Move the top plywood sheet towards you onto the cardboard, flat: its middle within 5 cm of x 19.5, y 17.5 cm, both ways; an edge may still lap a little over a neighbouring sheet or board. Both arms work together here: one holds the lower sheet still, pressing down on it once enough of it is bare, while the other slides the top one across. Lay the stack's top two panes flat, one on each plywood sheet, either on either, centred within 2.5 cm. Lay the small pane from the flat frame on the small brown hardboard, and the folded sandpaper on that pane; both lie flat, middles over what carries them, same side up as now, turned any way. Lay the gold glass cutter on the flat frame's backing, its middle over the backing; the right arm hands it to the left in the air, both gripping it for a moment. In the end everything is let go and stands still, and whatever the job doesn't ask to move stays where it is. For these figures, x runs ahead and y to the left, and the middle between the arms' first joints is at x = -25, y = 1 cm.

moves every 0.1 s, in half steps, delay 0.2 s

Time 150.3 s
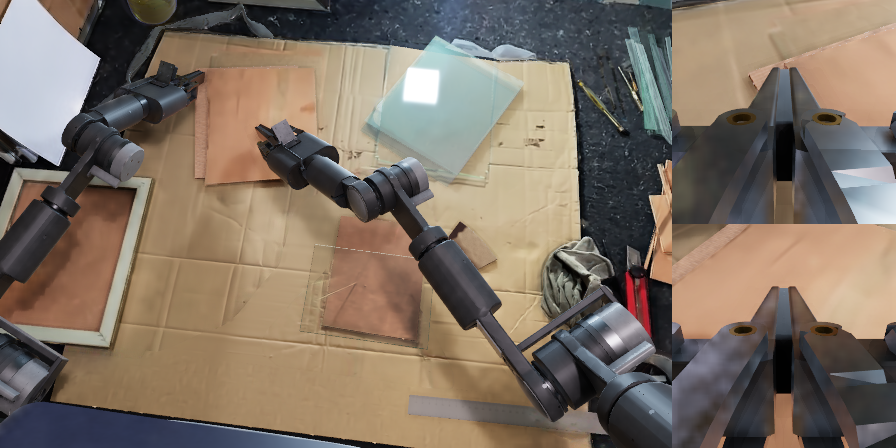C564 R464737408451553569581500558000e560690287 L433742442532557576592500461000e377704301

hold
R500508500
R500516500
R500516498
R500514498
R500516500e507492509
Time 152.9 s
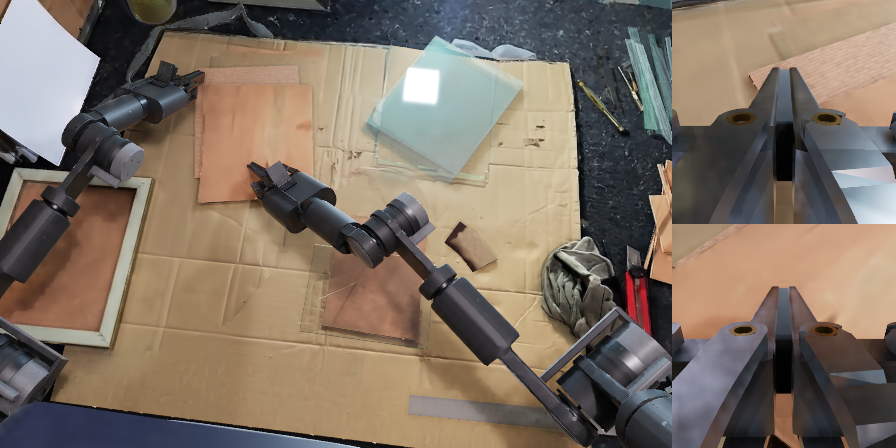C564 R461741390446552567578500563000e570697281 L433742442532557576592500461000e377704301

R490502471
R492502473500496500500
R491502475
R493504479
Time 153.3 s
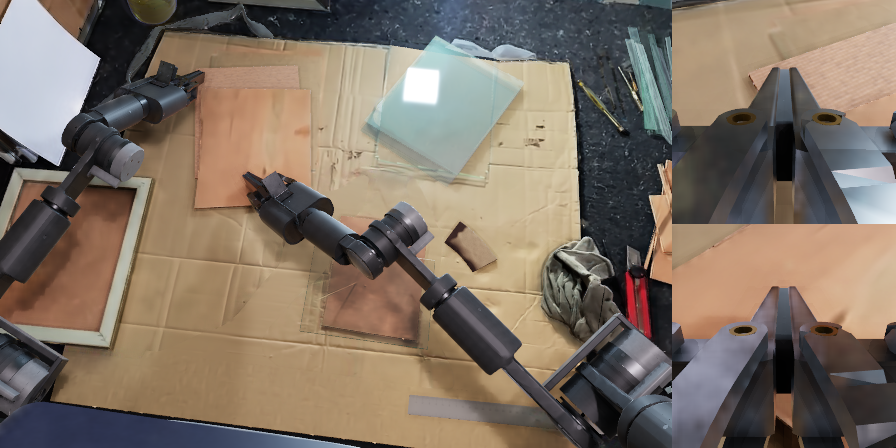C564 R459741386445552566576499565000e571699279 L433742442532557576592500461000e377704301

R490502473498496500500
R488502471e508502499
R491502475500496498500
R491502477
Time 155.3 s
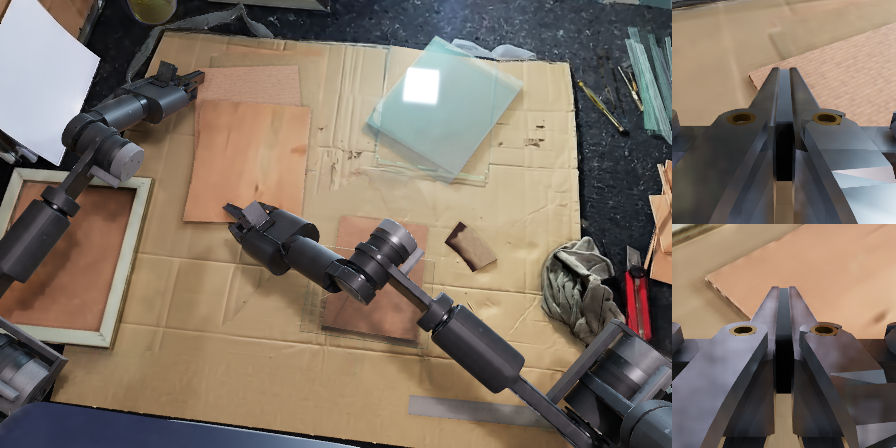C564 R453737368442556559571500570000e573700277 L433742442532557576592500461000e377704301

hold
R502500512
R503500524500502502500
R506500529
R506502527500504500500
R506502525
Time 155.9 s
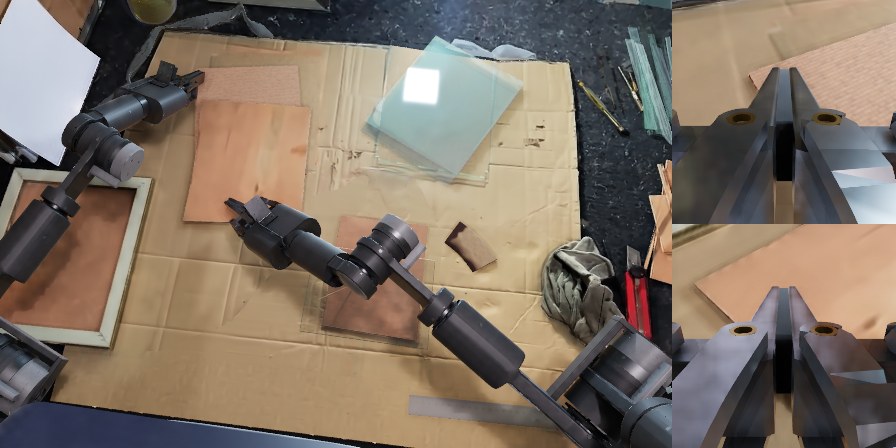C564 R454737371442555560572500570000e573699279 L433742442532557576592500461000e377704301

R503500524
R506500527502502500500
R506500529502504500500
R504502526
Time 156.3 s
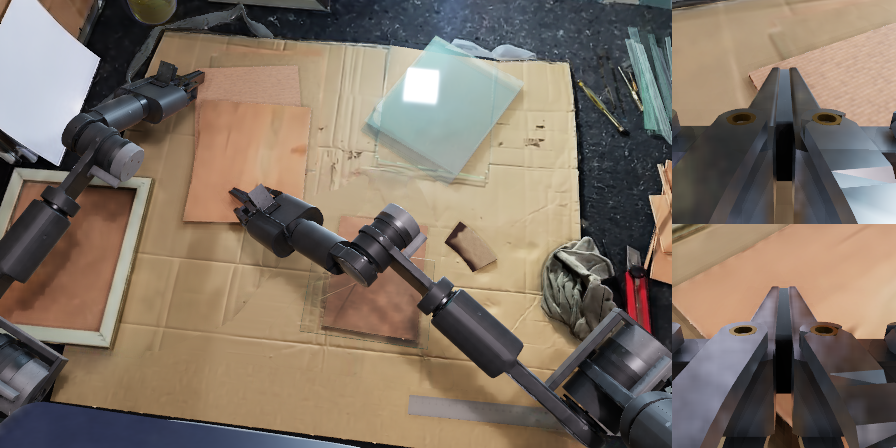C564 R455738377443555561573500568000e572698281 L433742442532557576592500461000e377704301

R503500522500502500500
R505500524
R504502528500504502500e500484518
R506500529
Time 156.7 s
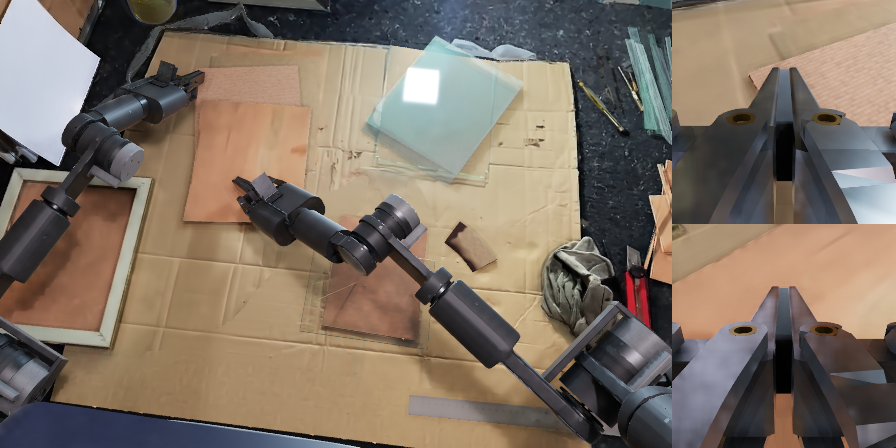C564 R456738382444555562574500567000e571696283 L433742442532557576592500461000e377704301

R506500527502502498500
R503500524
R501500522500502502500
R506500527
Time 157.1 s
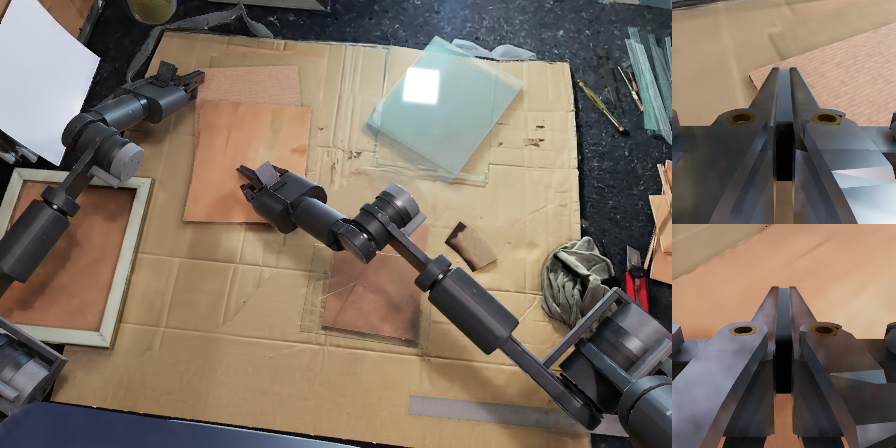C564 R457738388445554564576500565000e570693286 L433742442532557576592500461000e377704301

R506502527500504500500
R506500529
R501500522
R505500524502502500500
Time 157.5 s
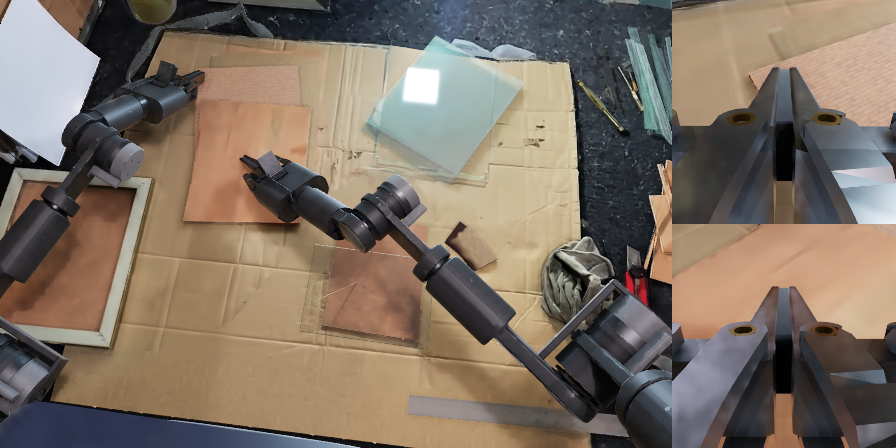C564 R458739393446554565577501564000e569691288 L433742442532557576592500461000e377704301

R506502525502504500500
R504502528
R504500528500502500500e493478519
R505500524
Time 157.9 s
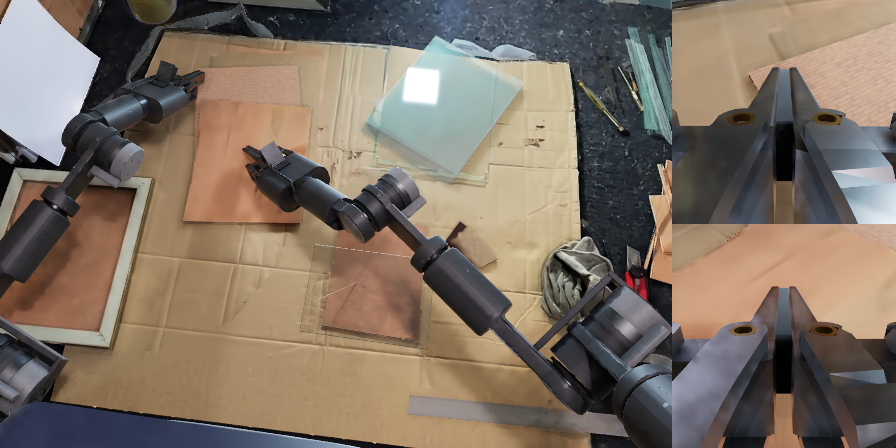C564 R459739399447553566578500562000e567689290 L433742442532557576592500461000e377704301

R502506512
R501512504
R500518500
R500520500
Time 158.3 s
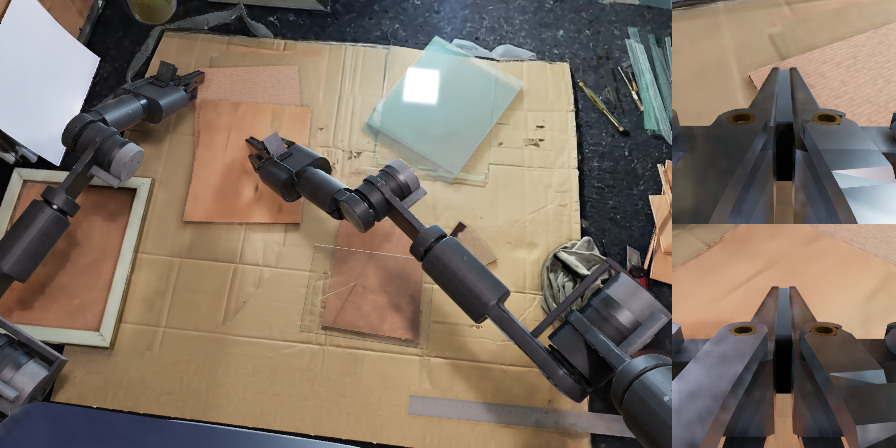C564 R460740403448553567579500561000e566686292 L433742442532557576592500461000e377704301

R499518496
R499514492
R498508488
R500506482
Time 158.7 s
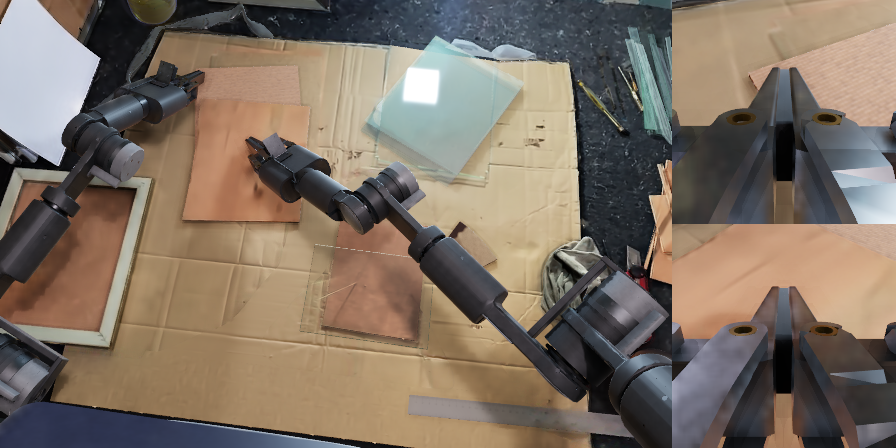C564 R459741404448552568579500561000e565686292 L433742442532557576592500461000e377704301

R499504476
R496504472500498500500e520508495
R496504470e522508497
R502504482
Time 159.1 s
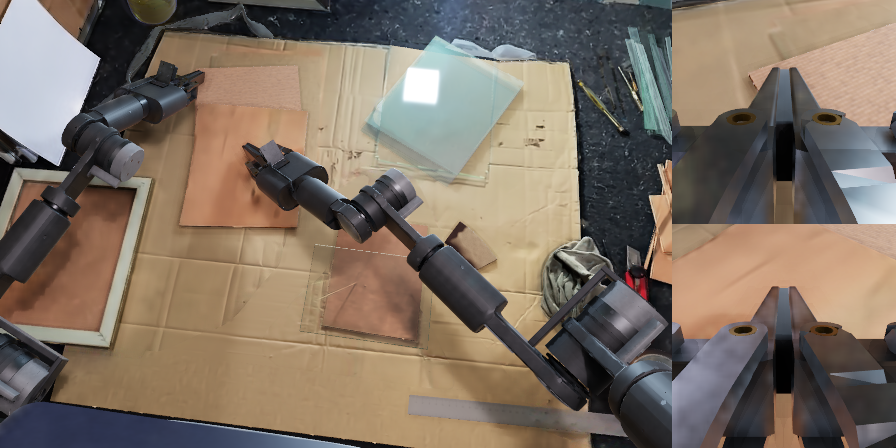C564 R458741400447552567579500562000e566688290 L433742442532557576592500461000e377704301

R499504480500496500500
R498504474
R500506472
R496506468498496500500
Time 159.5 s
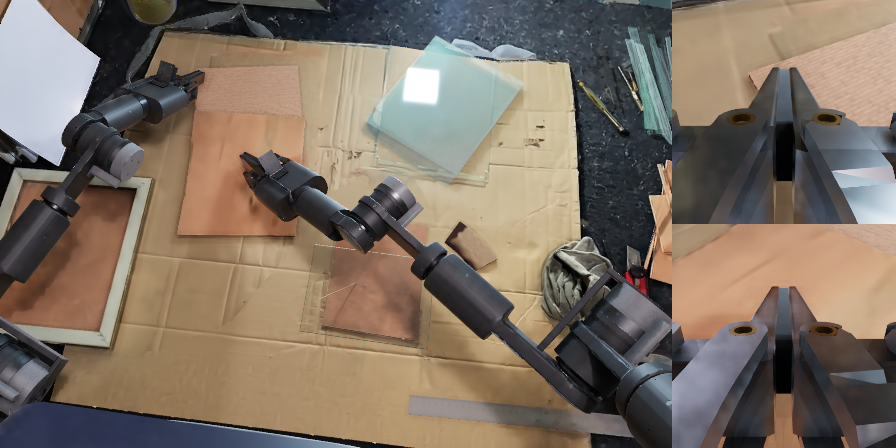C564 R457741395446551567578500563000e569690289 L433742442532557576592500461000e377704301

R497506478
R501506480
R498504472500498500500
R496506468
